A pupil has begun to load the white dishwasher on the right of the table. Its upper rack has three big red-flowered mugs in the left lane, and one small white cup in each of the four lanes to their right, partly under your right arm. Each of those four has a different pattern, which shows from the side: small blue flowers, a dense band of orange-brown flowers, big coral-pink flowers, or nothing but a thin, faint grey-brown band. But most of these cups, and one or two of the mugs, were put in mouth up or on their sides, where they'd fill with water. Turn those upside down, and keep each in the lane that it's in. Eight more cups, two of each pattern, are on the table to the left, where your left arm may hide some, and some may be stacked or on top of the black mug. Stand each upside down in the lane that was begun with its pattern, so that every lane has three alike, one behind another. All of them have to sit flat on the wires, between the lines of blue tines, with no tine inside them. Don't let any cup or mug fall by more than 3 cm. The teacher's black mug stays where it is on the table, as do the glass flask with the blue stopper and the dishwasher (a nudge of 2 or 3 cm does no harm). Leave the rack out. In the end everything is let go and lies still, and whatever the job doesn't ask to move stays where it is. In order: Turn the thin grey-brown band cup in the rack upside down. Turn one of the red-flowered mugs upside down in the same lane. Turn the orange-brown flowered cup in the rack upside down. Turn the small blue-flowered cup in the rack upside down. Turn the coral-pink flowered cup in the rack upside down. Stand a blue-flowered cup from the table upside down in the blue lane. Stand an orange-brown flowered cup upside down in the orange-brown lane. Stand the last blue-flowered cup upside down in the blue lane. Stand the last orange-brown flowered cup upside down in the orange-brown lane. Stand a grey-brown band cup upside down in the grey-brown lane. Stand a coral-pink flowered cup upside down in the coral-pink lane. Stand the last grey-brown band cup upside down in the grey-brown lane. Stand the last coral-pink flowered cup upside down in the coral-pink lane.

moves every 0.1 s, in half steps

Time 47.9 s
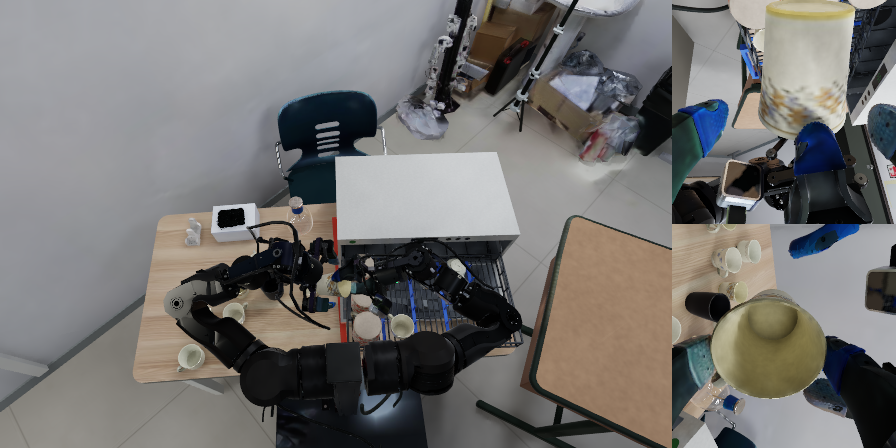C560 R495723335411545496455411505063e585718309 L495721335546588508509486599091e422689316

L518530505500500500500
L514520507502500500500e511524517
L508510504e507518512
L504506498
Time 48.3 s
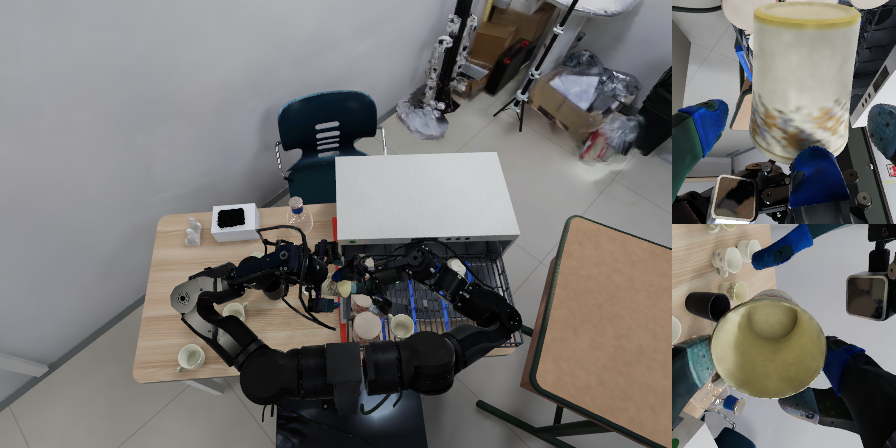C560 R495723335411545496455411505063e585718309 L497724336547588509509485598091e423692318

hold
hold
hold
L500502502500498500460
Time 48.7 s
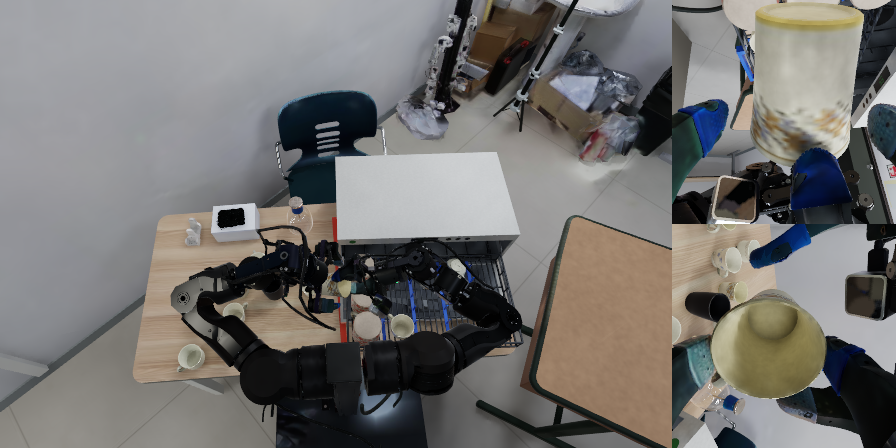C560 R495723335411545496455411505063e585718309 L498724335547588509509485599084e423692318

L500502502500500500460
L500500500500500500460
L500500500500500500460
L500500500500500500460
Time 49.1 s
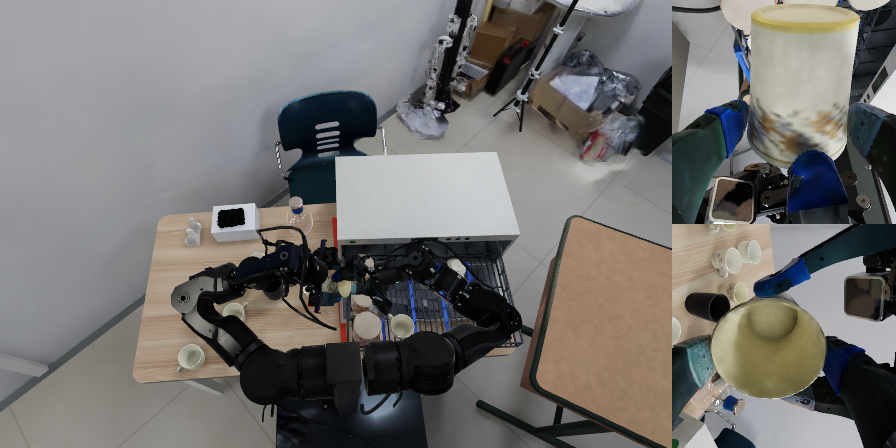C560 R495723335411545496455411505063e585718309 L498724336547588509508485599064e423692318

L500500500500500500460
hold
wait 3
R500500500502500500530
R502500500500500500530
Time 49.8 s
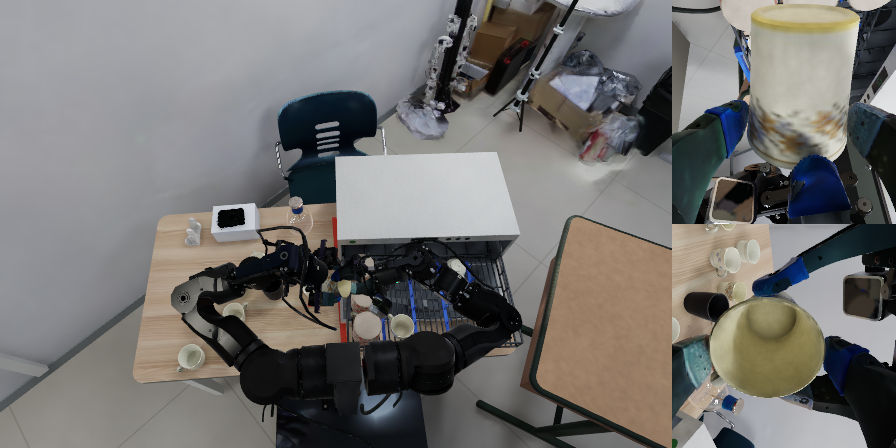C560 R495722335411545497455411505076e586717309 L497724336547588509508485599064e423692318

R522494505500504498524
R541488511500506496506e528454470
R569474512502506496500e539436448 L505502512490488493490
R591466516500508496500 L508504525483478485490
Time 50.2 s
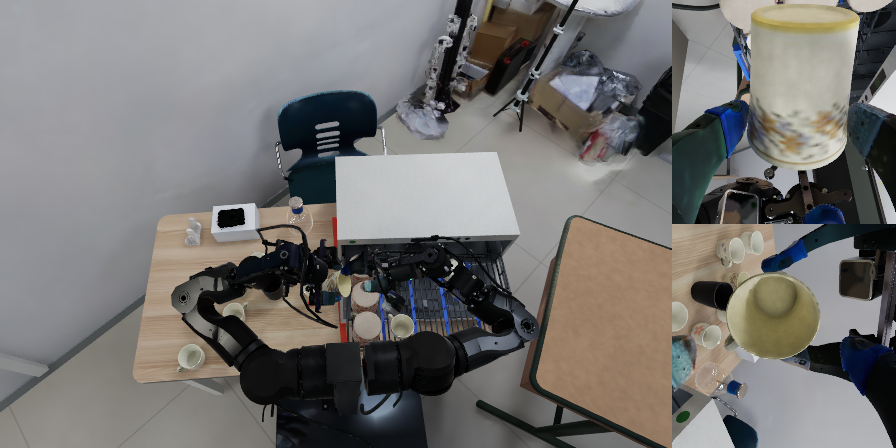C560 R505719337411546500454412505091e590710303 L498725337548587509504488599064e423693318

R561490514485500523500 L512506533469464476490
R522522507469490550500 L512508535460456471490
R498554506454494561500 L510508537452452467490e494550496
R489554509456502567500 L510508535448452465490e494558496
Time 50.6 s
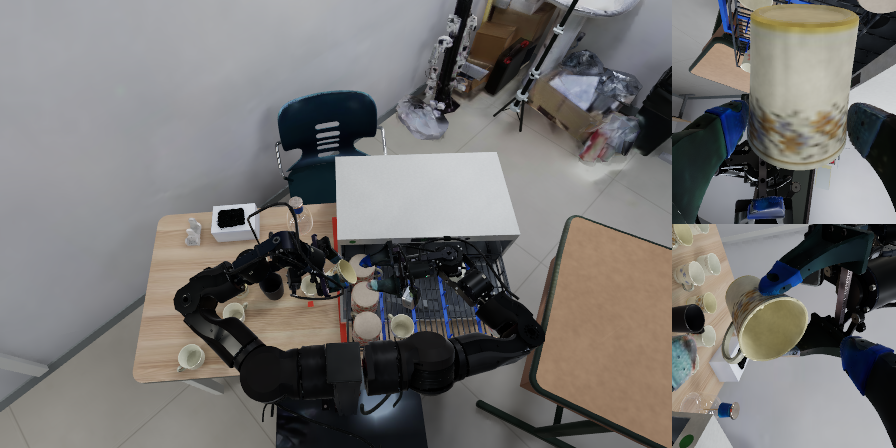C560 R510720339401511492487403520091e591711298 L501725343564577502476517596064e422699318

R491548511458512565500 L512508535444452462490
R495546512456520563500 L512508537442454462490
R501538512456530559500 L511504541442454462490
R503536510456536555500 L509502543444454462490
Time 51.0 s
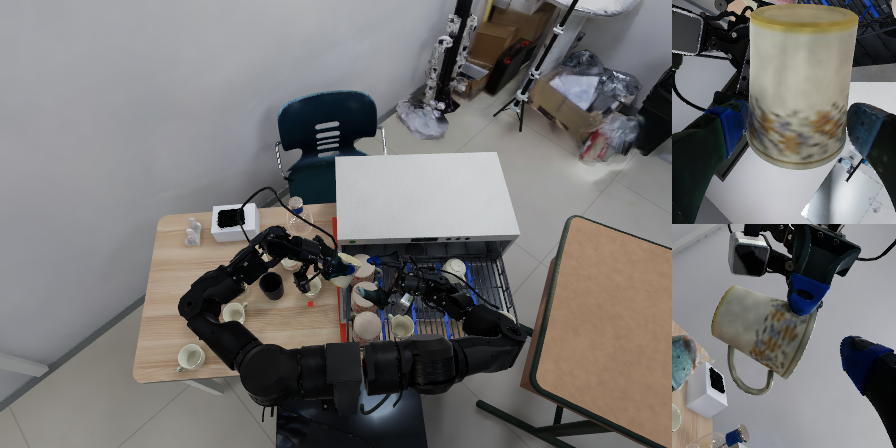C560 R509726343407466512536417542091e588722297 L504726350582558499459559569064e422707317

R511530511455542549500 L509502543444454462490
R515528509453544547500 L509504545444454460490e505550488
R518518503451548539500e490530441 L511504549444456460490e509552491
R520512497450552535500e488524433 L513504549445458458490
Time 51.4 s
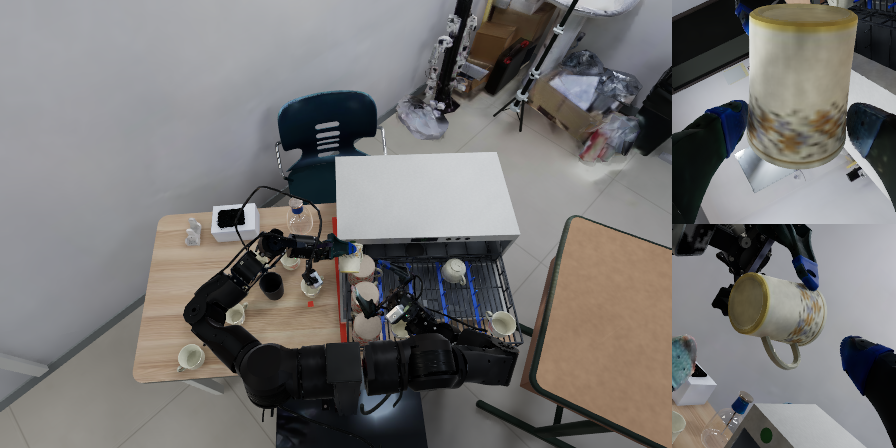C560 R513730346432451554573447544091e585729289 L506725359593535510463589528064e423715315

R522494505456550527500 L515504547448462461490
R515486513461546520500 L513502547452464463490
R500480532478530507500 L509500543462468470490
R483482543490512499500e470538492 L508498537470474474490
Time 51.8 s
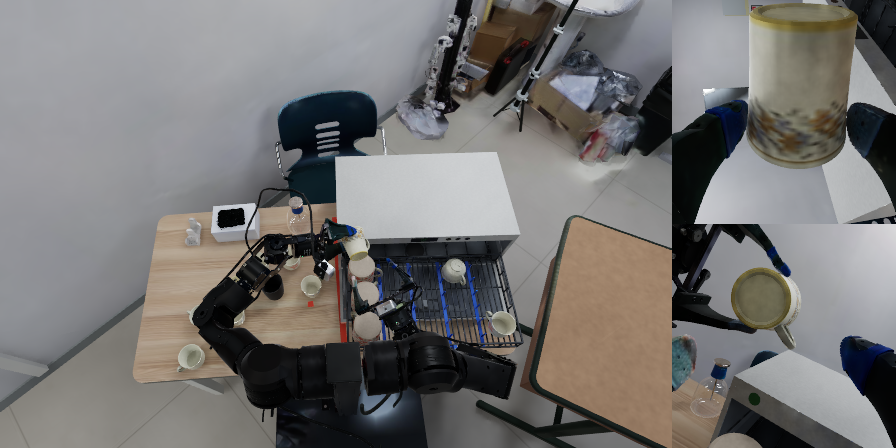C560 R516729352455461580587463531091e584731283 L509725368595519525483598492064e425722315

R488490531e477530491 L505498520485486485490
R499494510 L504498506494496494490
R498506496
R496504496 L500496502
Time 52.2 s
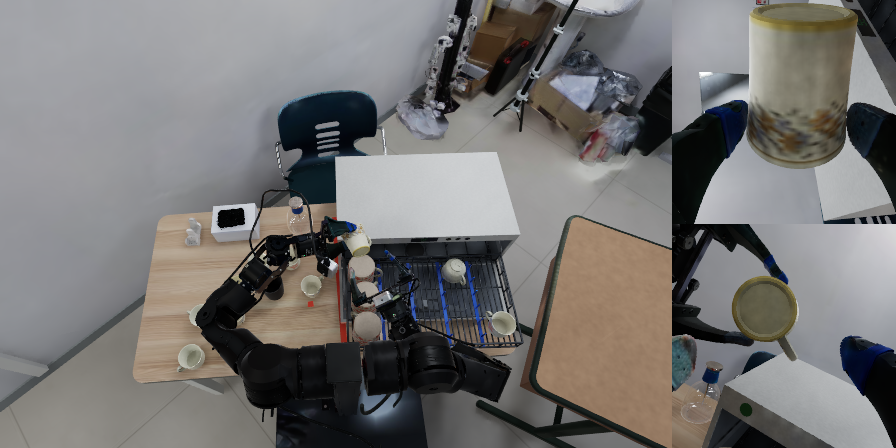C560 R515727355456461581588463529091e581735282 L509725370595516528487598487064e426724314

R496504496
R496504496 L500496502
R498504498
hold
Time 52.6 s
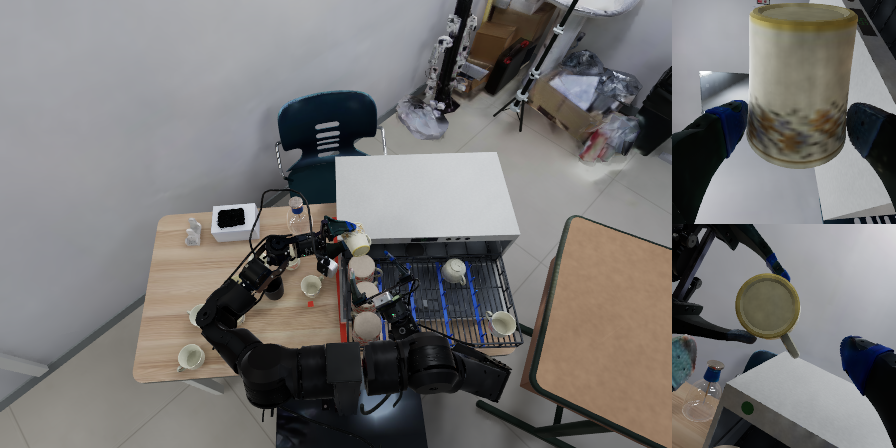C560 R515727355456462581588463530091e581735282 L509725370595516528488598487064e426724314

hold
hold
R496498498500502502488
R492494498498506504488
R491488513498508502493
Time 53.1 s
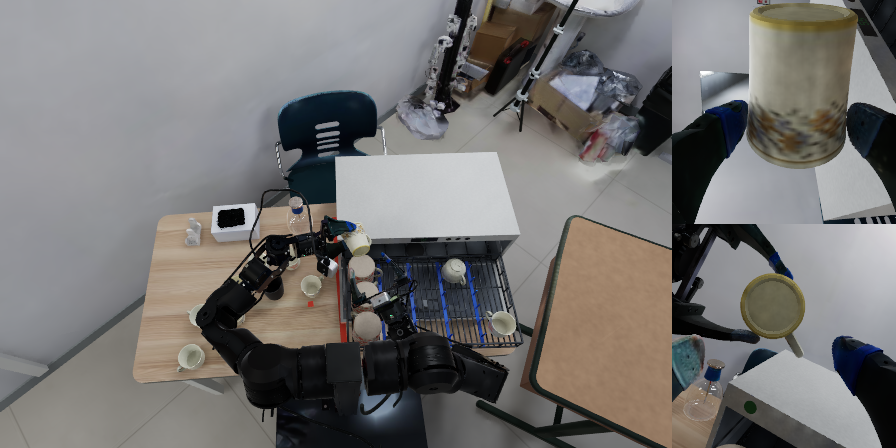C560 R514727355458463583589464529080e580736282 L509725370595516528488598487064e426724315

R490480529502506502500e466532492
R488476537e460538495
R491480540
R488488537
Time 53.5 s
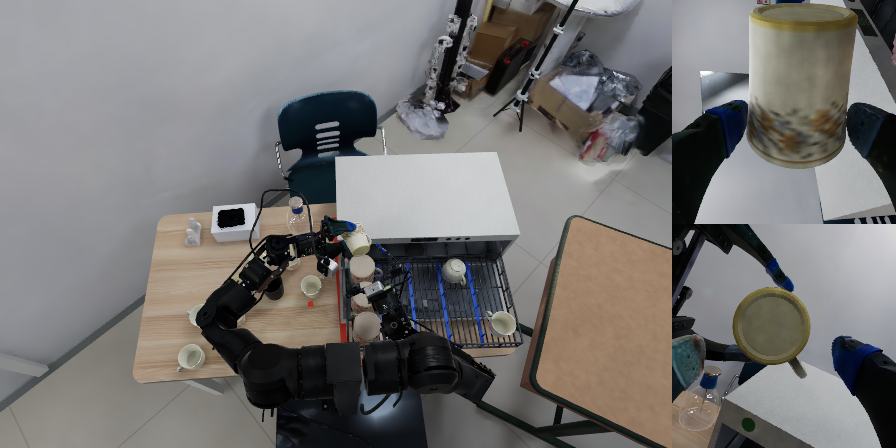C560 R511724361460462583590465527080e573742282 L509725370595515528488598487064e426724315

R486478537
R488488527500500498500e470522506
R491494519e474518498
R501500512
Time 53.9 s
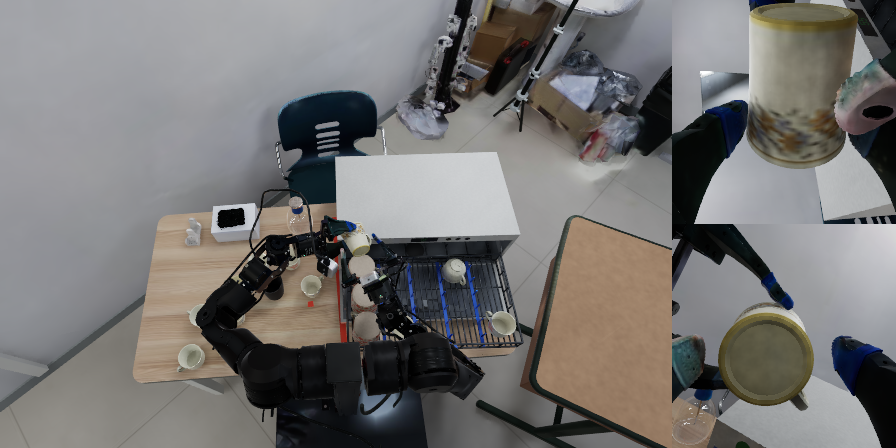C560 R509722366459462583589464527080e569745285 L509725370595515528488598487064e426724315

R500502506
hold
hold
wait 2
R500498502500500498460
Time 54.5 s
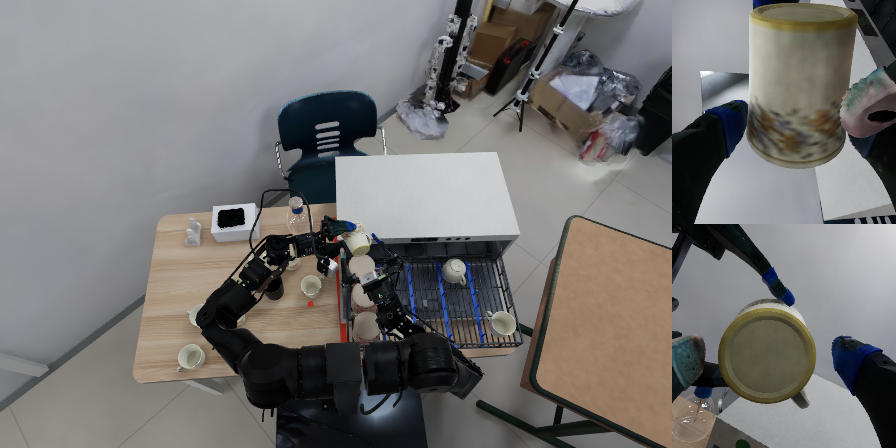C560 R509722366459463583589464527073e569745285 L509725370595515528488598487064e426724315

R500498502500500498460
R502498500500500498460
R502498500500500500460
R500500500500500500460
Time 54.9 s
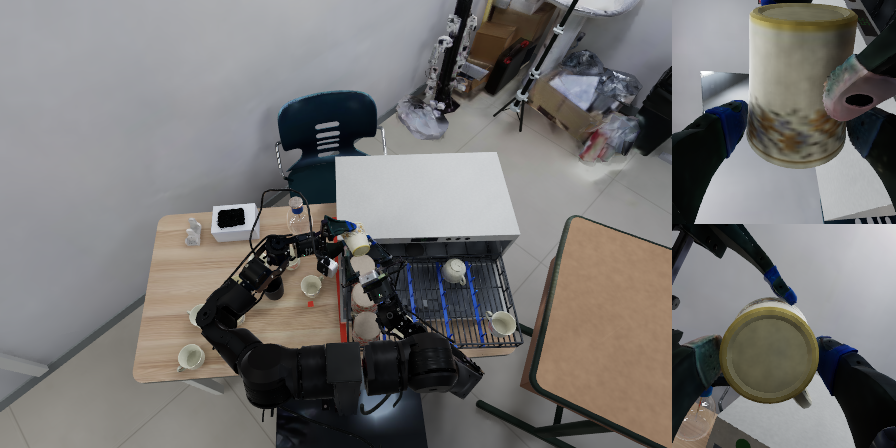C560 R508722366459463583589464528056e569745285 L509725370595515528488598487064e426724315

R500500500500500500460
hold
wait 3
L498500500500500500528
L498502500500500500528
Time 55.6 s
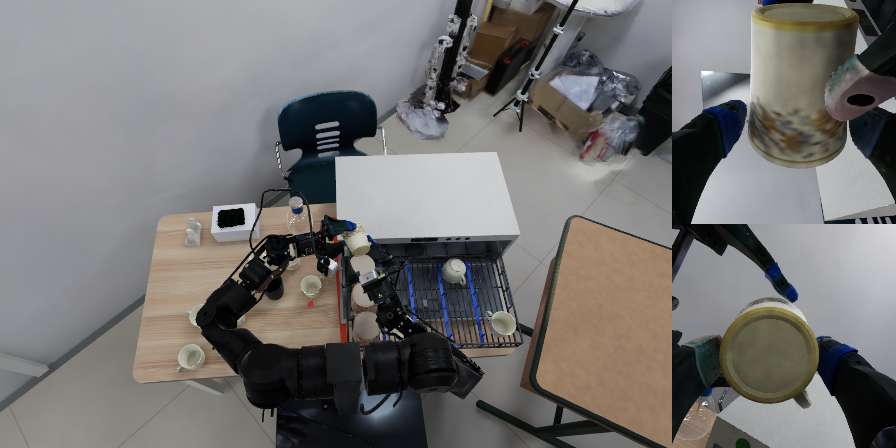C560 R508723366459464584589463528056e569745285 L509724370595515528488598487076e426724314

L484500497500498500524
L468500492500498502506
R518516497488504501490 L445498488
R538534498474508500490e512490463 L431500486500496504500
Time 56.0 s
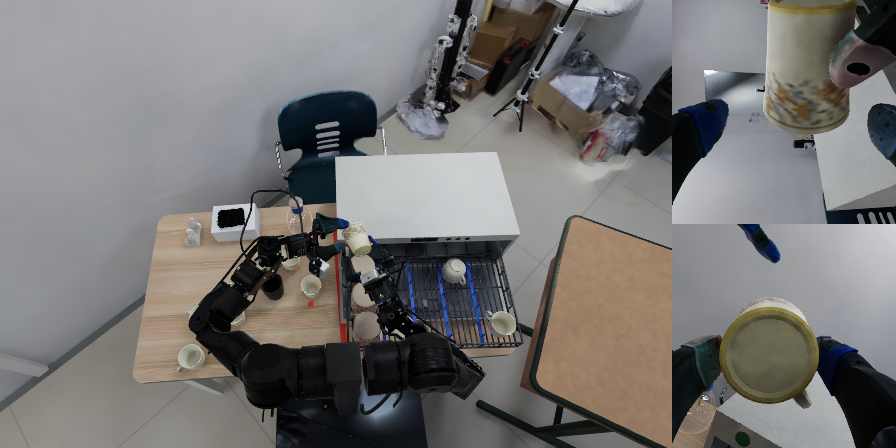C560 R511725367460468586589465528056e570744284 L503723369595515529488599488091e422722311

R558556500454514501490e519482451 L409498482500494504500
R568568500444518504490 L395496475498494504500
R586578501438520504490 L413498478498496504500
R600584506432524504490 L439498480498500502500
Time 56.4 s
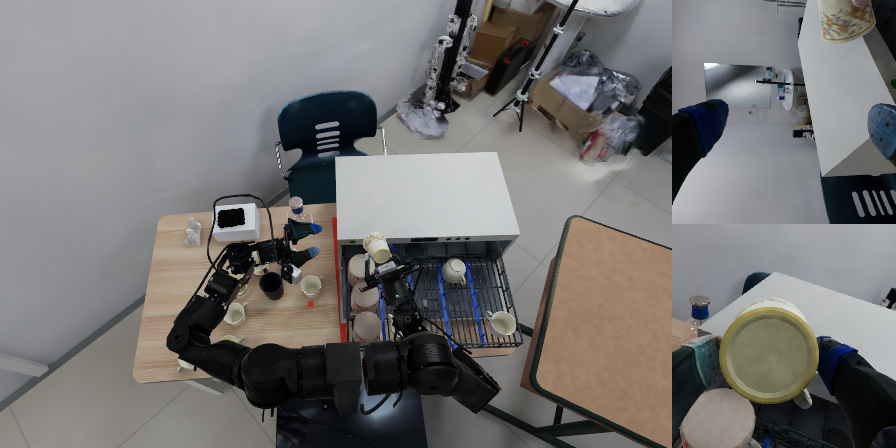C560 R526740368473507596594480528056e575740277 L487721364594515530488599488091e415717301

R616586511430526502490 L473500484
R623580514432528504490 L489502491498502500500
R637572519432530502490e525476520 L498504496
R643568521430530500490e522482539
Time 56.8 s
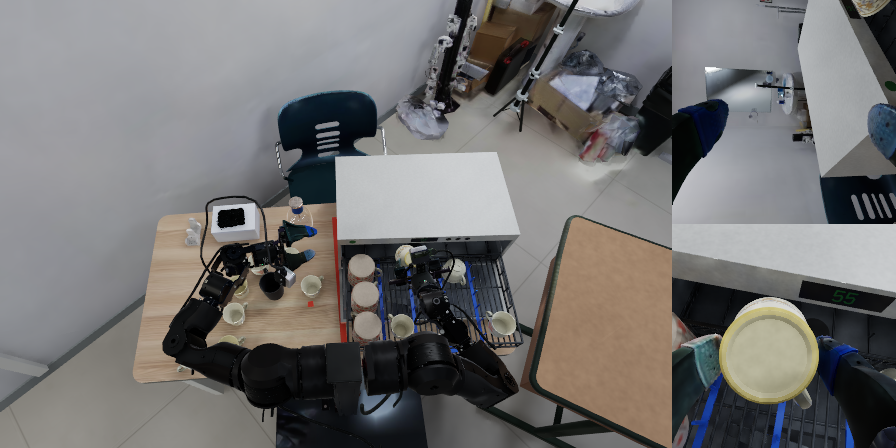C560 R551758370489555583599494516056e582733279 L485720363595515529488599488091e414716299

R615546523438528500490
R585534519442524502490
R542534505452516505490
R522538493462514502490
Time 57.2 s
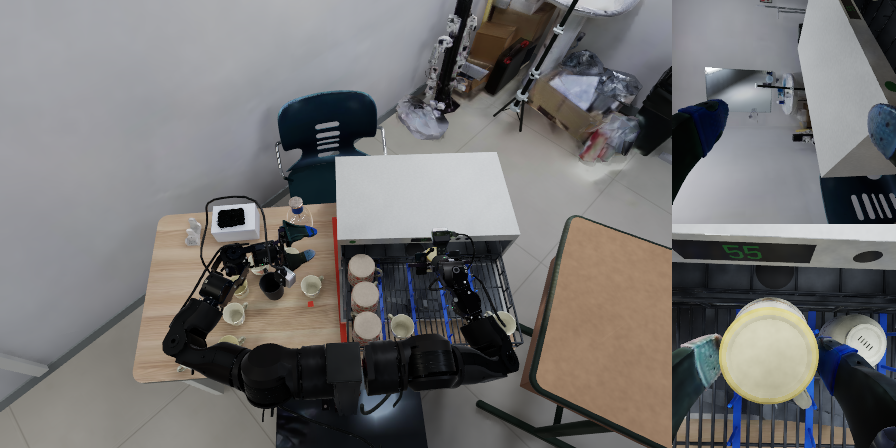C560 R566767371499583556600499503056e584731291 L485720363595515529488598488091e414716299

R503528490478508503490
R500510498494502502490
hold
hold
R500512498500496500490
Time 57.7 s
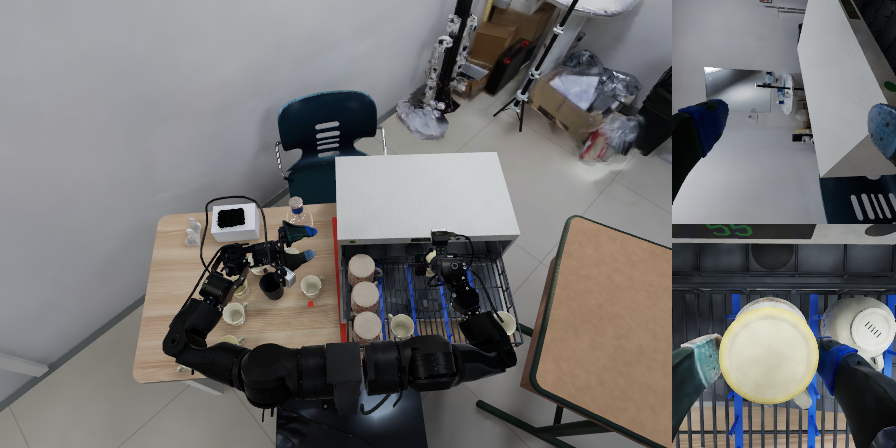C560 R566769371499586551600500502056e583732293 L485721363595515529488598487091e414716299

R500526496498490498490
R498542494498492500490
R494550494498494502490
R495554492
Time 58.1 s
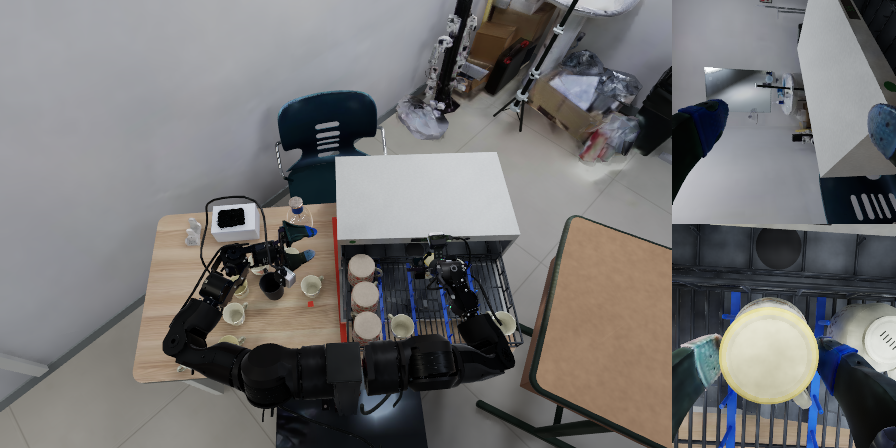C560 R565776371496586551600500507056e582733292 L485721363595515529488598487091e414716299

R500552494
R500550496
R500546496
R500536496
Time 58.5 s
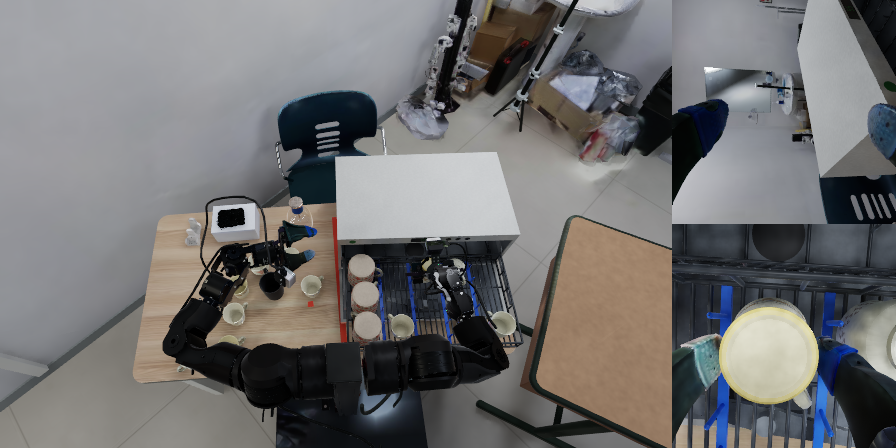C560 R565784371496586551600500507056e580736291 L485721363595515529488598487091e414716299

R502528498
R502520500502500498490
R500514500
R498508498
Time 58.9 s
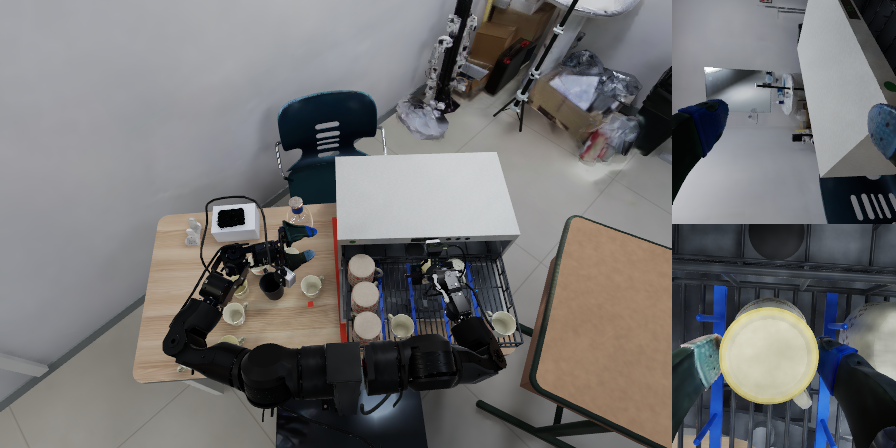C560 R565787371497585552600500507056e579737291 L485721363595515529488598487091e414716299

R500506496
R498504496
R498504496
R500506496
R500504498
hold
R498502498500500500517
R498502498500500500517
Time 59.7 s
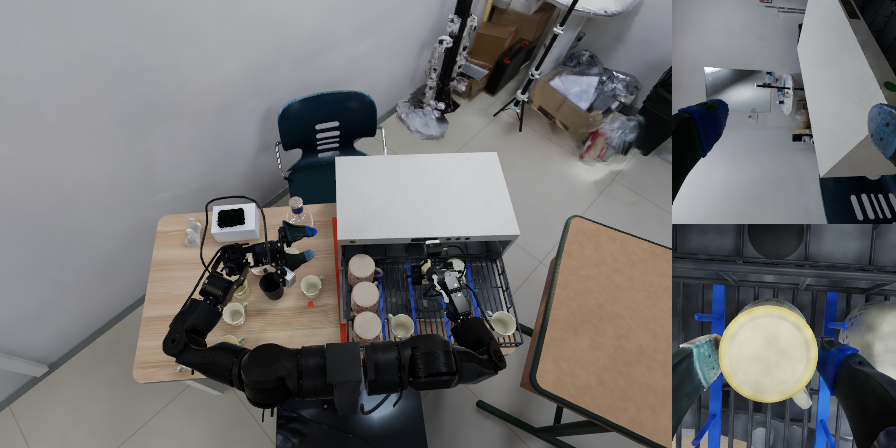C560 R565788371497585552600499507063e579737291 L485721363595515529488598487091e413716299

R500492494500498500514 L523510477496502502500
R501480490 L549522455492504505500
R503466484 L570534440470498500500
R503460480 L576542443452486495500
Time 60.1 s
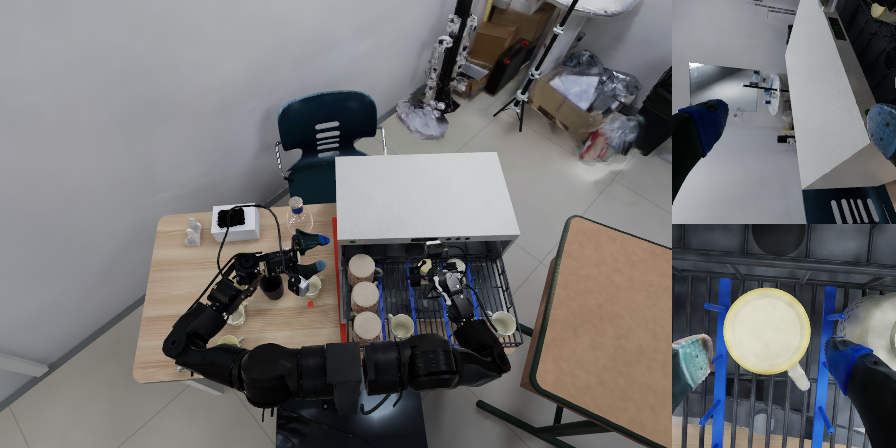C560 R565784369496585553600499508071e581735289 L494725356593519530488596475091e414718298

R504452474 L576550443438482496500
R504448470500498502500 L576554445430484496500
R503444460501494514500 L578558445428490501500
R503444450502492524500 L580562443425494507500
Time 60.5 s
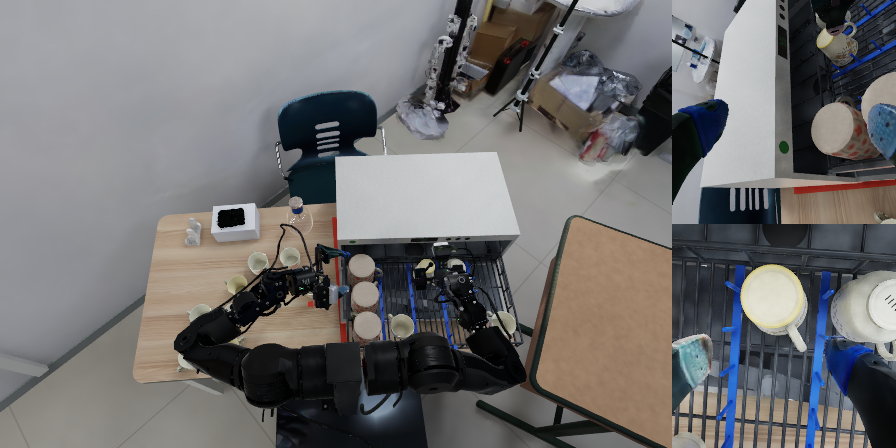C560 R566773362489584553599507510071e585729282 L507737348588536530495572430091e418724301

R495444450508488531500 L584564437427498515500
R485448453514484533500 L586566431430504524500
R489440449525482524500 L591570428438508532500e587522586
R498432444533482514500e448522407 L592574432445508539500e607520585
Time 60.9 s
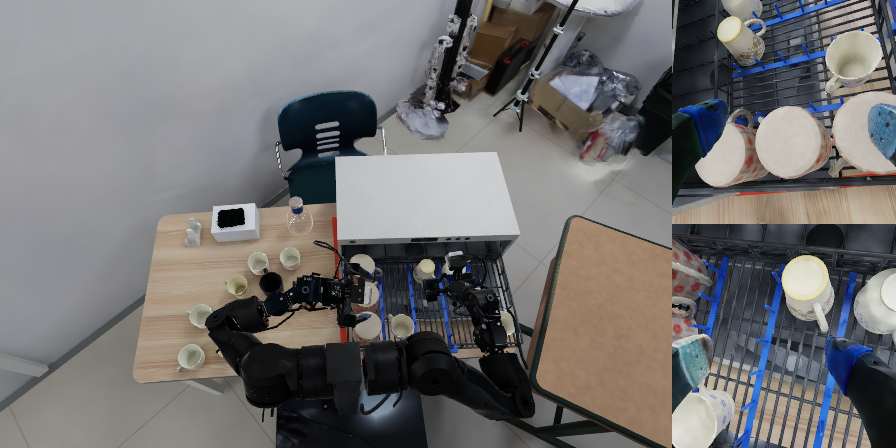C560 R564761353467572561594522525071e583726267 L522753336577563507487527405091e432731313

R502430442532484494500e443516414 L588574433457508543500
R504434444529488478500 L586570435465504544500
R501448456522488473500 L559560452480500539500
R502466466513492477500 L534550470492496534500e582530497
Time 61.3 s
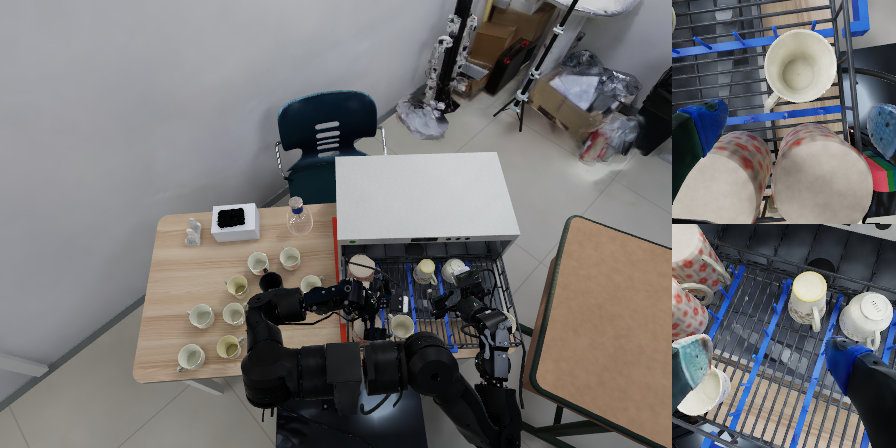C560 R565749343469564571593505536071e574728253 L534768327555583493485502401091e452734323

R501484482507496486500 L513528489499496518500e545526487
R498494494 L511508489
L504498494
L502498500
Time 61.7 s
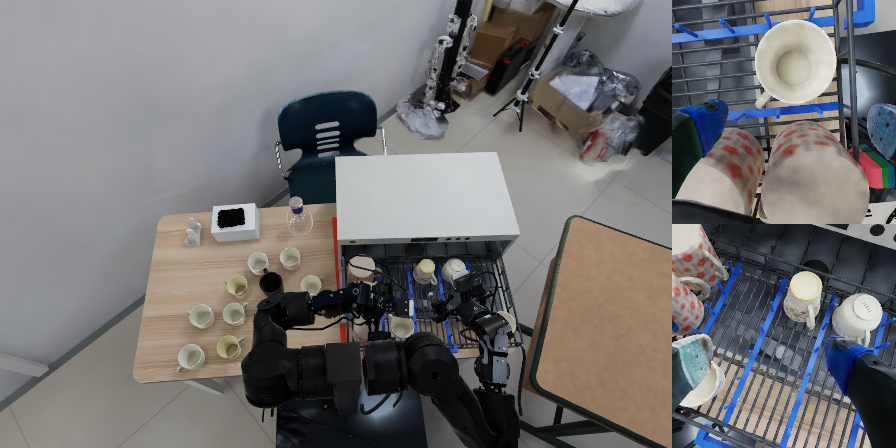C560 R565748341471563572593501537071e572727251 L535771326550586493487500401091e456737321

hold
L510518499500500502485
L518538495498500502485
L525550492496500502491
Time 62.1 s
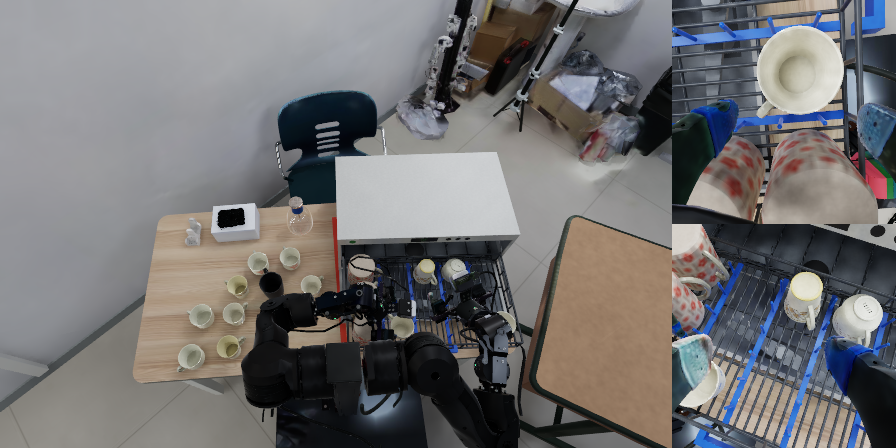C560 R565748341471563572593501537071e572727251 L537775326551586494488500401077e459739320

L527550492e534532468
L526544494e534534464
L527538488
L523526489498502498500
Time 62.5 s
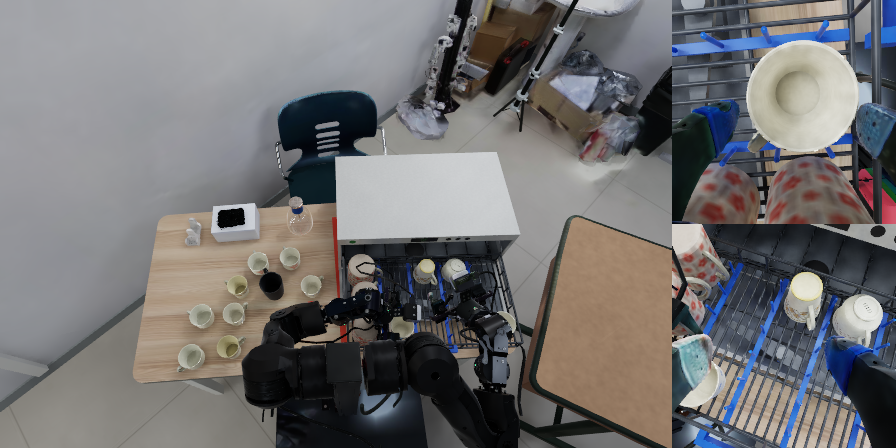C560 R565748341471563572593501537071e572727251 L542783326550586493488499401076e464743315

L516516497
L508508499e511510485
L502504498e507510486
L502500496
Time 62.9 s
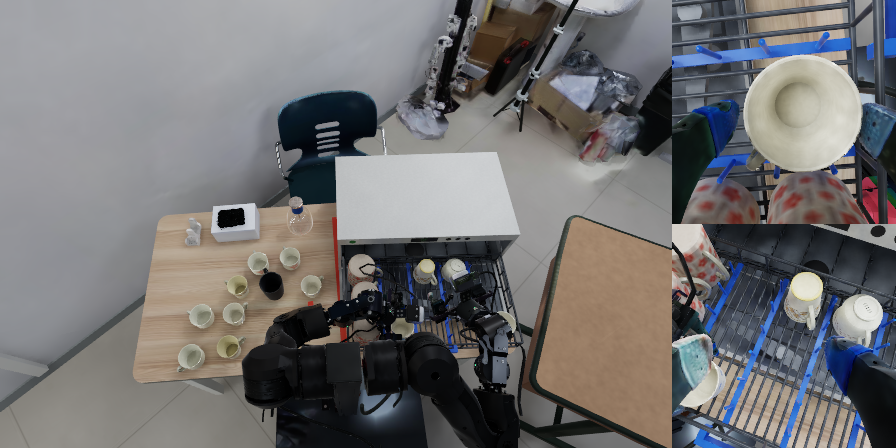C560 R565748341471563572593501537071e572727251 L544784325551586493487500401076e465744314

hold
hold
hold
L500500500502500500460
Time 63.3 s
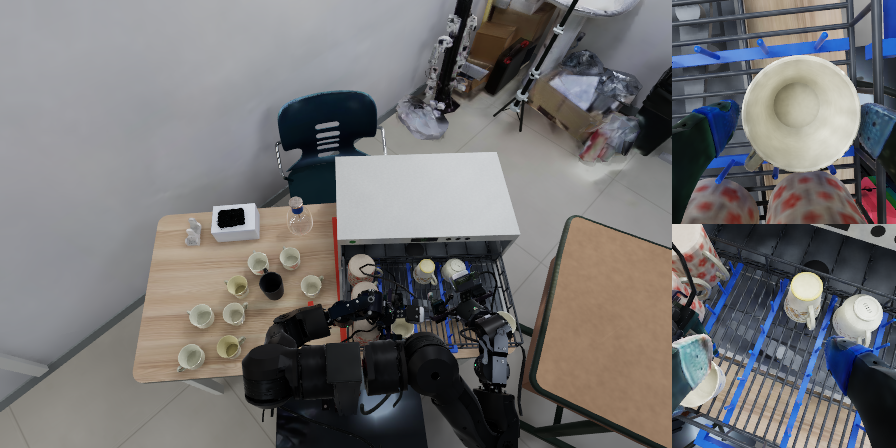C560 R565748341471563572593501537071e572727251 L544784325551586493487500401070e466744313

L500500500502500500460
L500500500500500500460
L500502500500500500460
L500500500500500500460
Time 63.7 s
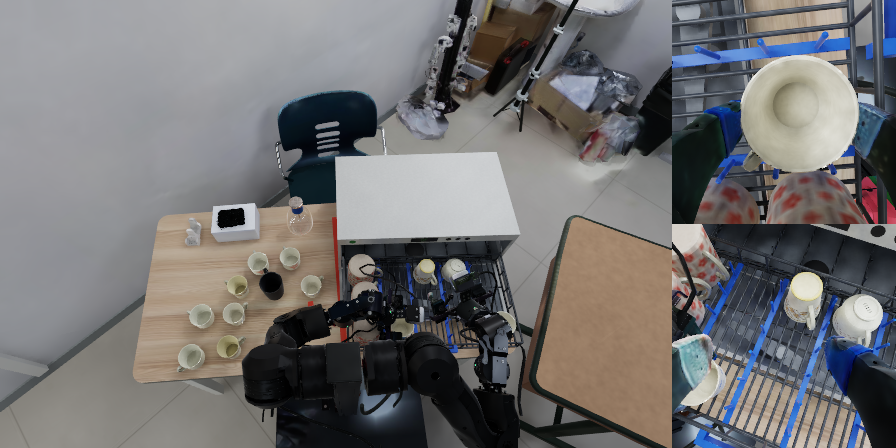C560 R565748341471563572593501537071e572727251 L544785325551586493487500401065e466744314

L502480500502500498490
L506462502
L508438502502502494490
L510420505504502492490
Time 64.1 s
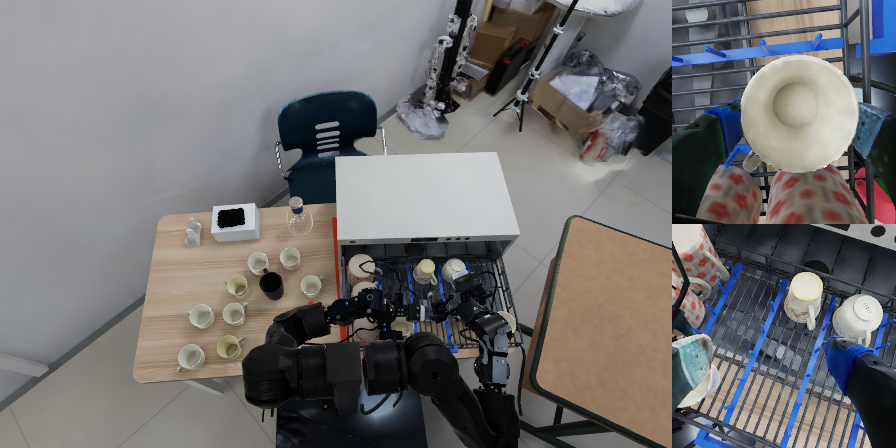C560 R565748341471563572593501537071e572727251 L543778325550586494487501401065e465744314

Re508486497 L501426510517508479490
Re510482497 L491440513530514466490
R492494499512502503500 L480454525539520458490
R484488503525506510500 L480458535541522454490
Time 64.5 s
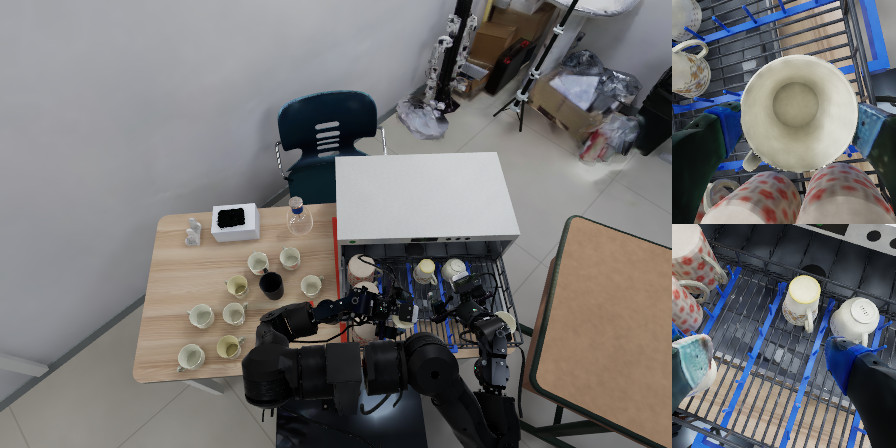C560 R564747341472559575593499536071e570727249 L543765328571570503478527406065e456743315

R475474512543506519500 L474464532541530456490
R474460524555504523500 L466468528542534463490
R468452526556496528500e460522495 L458476523542538471490e425456513
R466452524554488529500e486514505 L457476519542540477490e434448522
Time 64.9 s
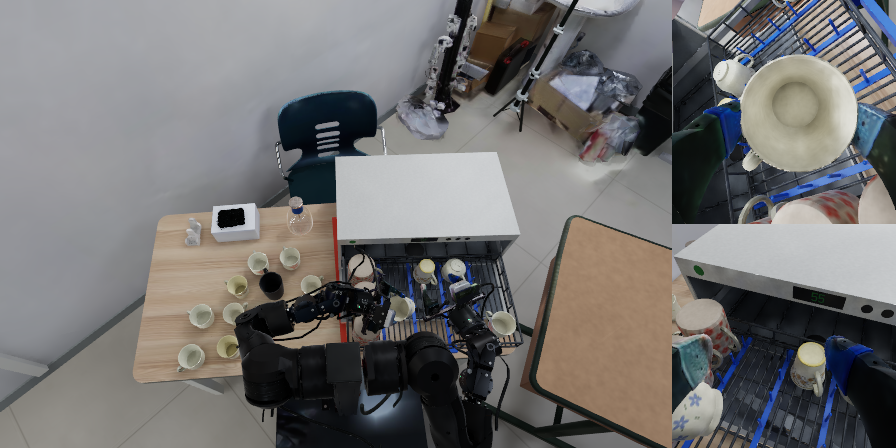C560 R558739346464522590593500537071e559734248 L539758330588547497466559427065e442738314

R459460519548478531500 L449478519545542481490
R461464520546476535500 L445474521547542481490
R449470509540466533500e576474529 L441472514549544483490
R440476500534458532500 L439468512551544483490
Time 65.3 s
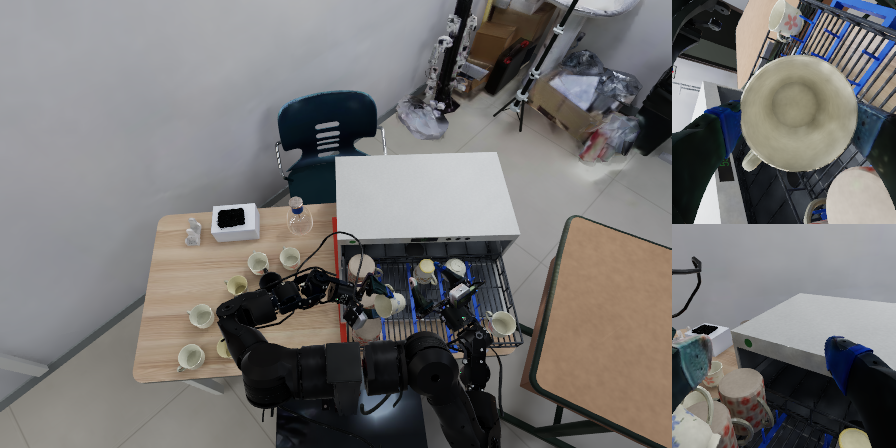C560 R548730348445483581582505557071e568732253 L529752331591536482459584463065e433729317

R425490483522446527500 L437464506555544483490e470476492
R416498471518440525500e587468580 L438464504557542486490e473486486
R407516452511434519500 L438462496557540484490
R406532440505432512500 L433466486559540486490
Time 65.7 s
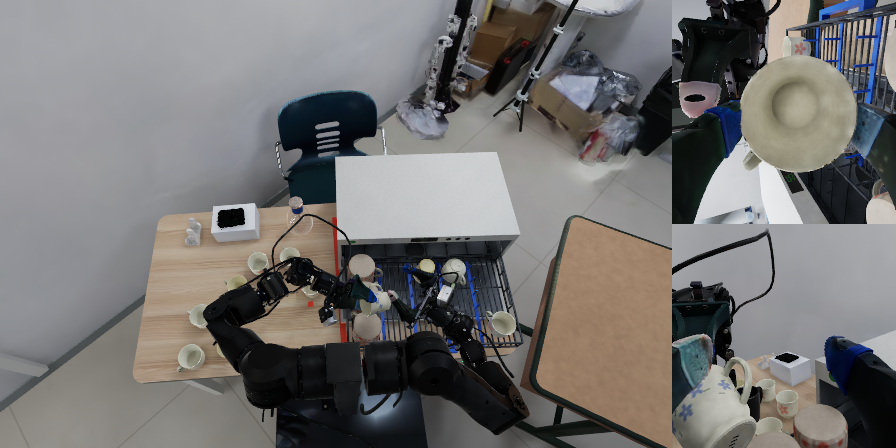C560 R529731341420464548549508587071e582728267 L516746329587537468466593513065e427725315

R414536434504436506500e534492590 L427462483565536486490
R424536433506438502500 L423460479565534486490e454476461
R445530446508448501500 L423462479561526488490e453478449
R460520461508456501500 L427466481557518488490
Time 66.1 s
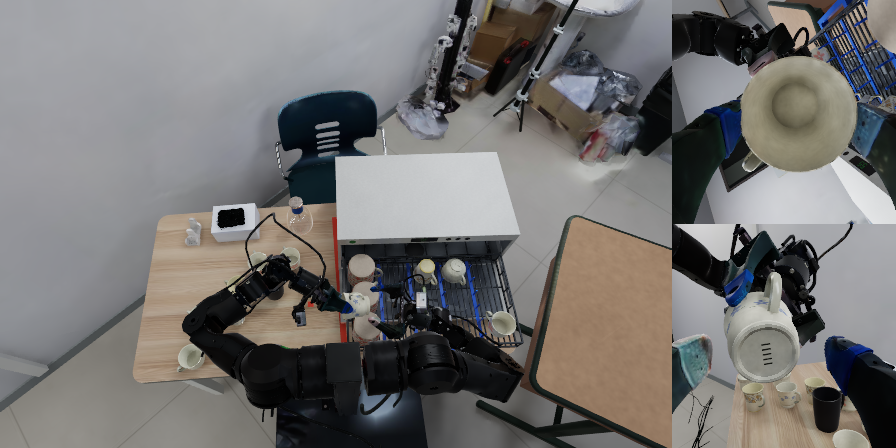C560 R514737328409461510509504600071e585729283 L502739325583543465484579559065e419720308

R475508476506470498500 L441474482547512487490
R483500485504478498500 L455476487539506486490
R494496494502490500500 L478484495519500491490
L492494499
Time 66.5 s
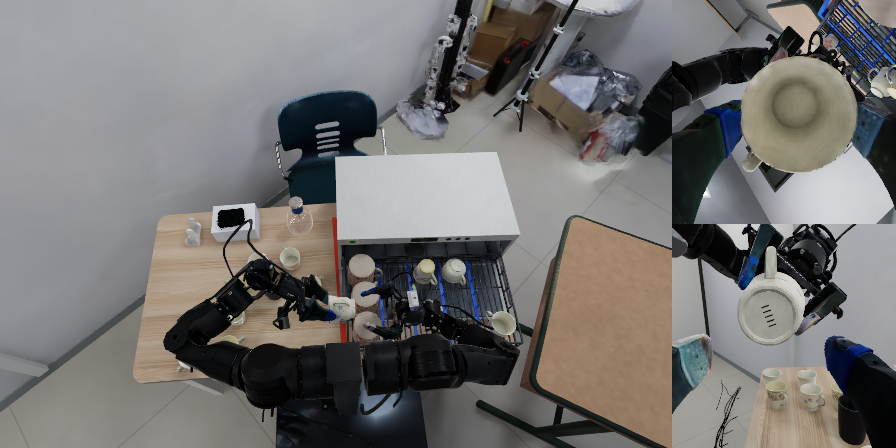C560 R510738325408462496495501600071e586728290 L495736323584545470492565576065e414716300

R506500500
R506500500 L500496500
R506500500 L500496500
L502496500
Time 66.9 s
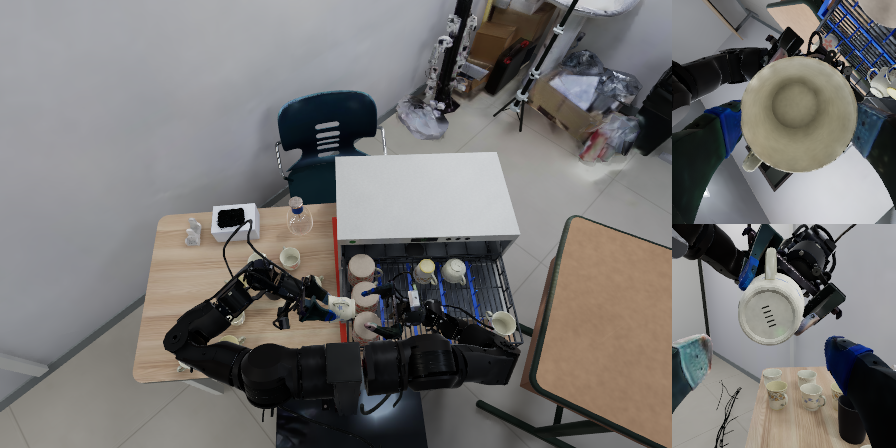C560 R510737325408461496496501600071e586728290 L495736323585545471492565575065e414716300

L500496500
hold
hold
hold
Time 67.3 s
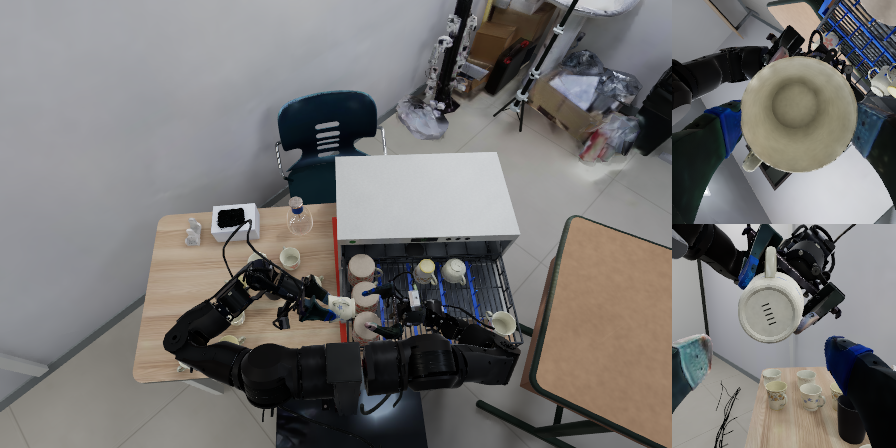C560 R511737325408461497496501600071e586728290 L495735323585544471492565575065e414716300

hold
R492506498500500504515
R486512497498500508515
R476500494499500508508
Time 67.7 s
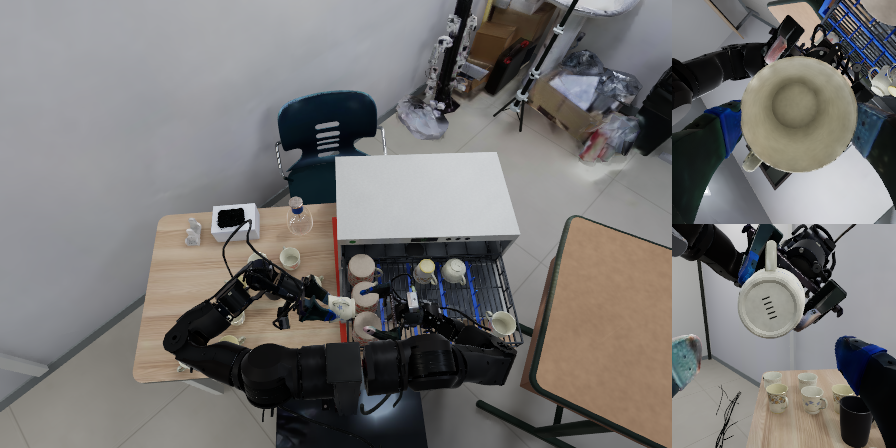C560 R509739325409459497496502600085e584730291 L495735323585544471492565575065e414716300

R472486494502500506500e497500518
R468480494e500494524
R466480496
R466478500
